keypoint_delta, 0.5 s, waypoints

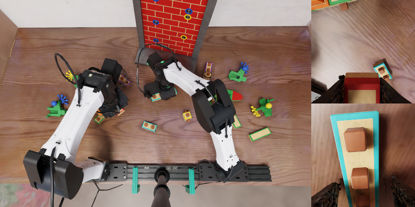R 34 853 359, 0 100 1, -30 0 95, 53. L -153 713 233, 7 100 1, 77 -6 63, 31. Camera 873, -1 94 34, 100 1 0

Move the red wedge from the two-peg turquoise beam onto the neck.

R498504499500499497497501496 L500500500492501493508499507
